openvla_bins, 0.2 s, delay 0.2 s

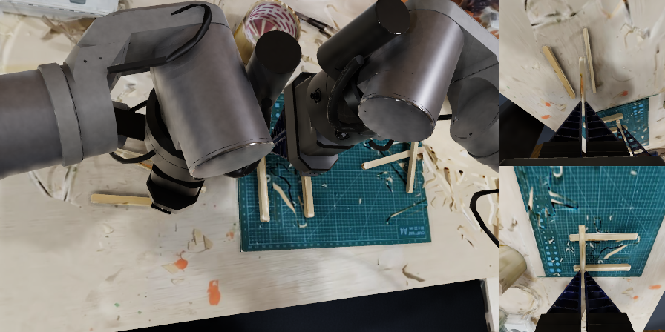R 34 -28 738, -34 20 92, 6 98 -20, 8. L -83 15 679, -22 25 94, 32 -90 31, 7. Camera 703, 33 -21 -92

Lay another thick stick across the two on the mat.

128 128 129 128 129 128 52 128 128 128 128 128 128 0
